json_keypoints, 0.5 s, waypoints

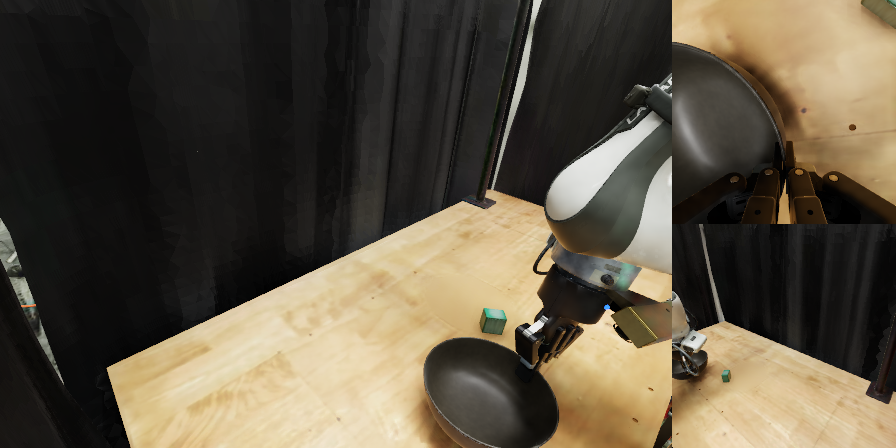R 375 135 54, 4 26 -96, -16 -95 -26, 5. Camera 262 568 481, 71 -52 -48, -58 -82 2
{"arm": {"points": [370.5, 103.5, 169.5, 377.4, 146.8, 57.1, 373.3, 122.8, 50.4]}}

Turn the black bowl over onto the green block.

{"arm": {"points": [373.8, 105.1, 190.9, 376.1, 143.6, 76.8, 371.4, 124.7, 72.1]}}
